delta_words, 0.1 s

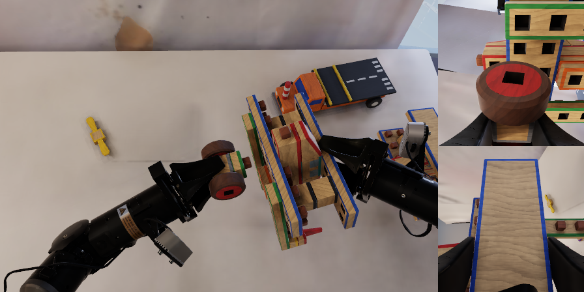R 171 527 272, -80 19 56, 20 98 -5, 63. L -4 503 232, 87 -16 47, 19 98 -3, 31. Camera 845, 0 88 48, 100 0 0

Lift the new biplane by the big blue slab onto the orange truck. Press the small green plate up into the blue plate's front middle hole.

R right 0 tipaway 0 close 41 L close 31
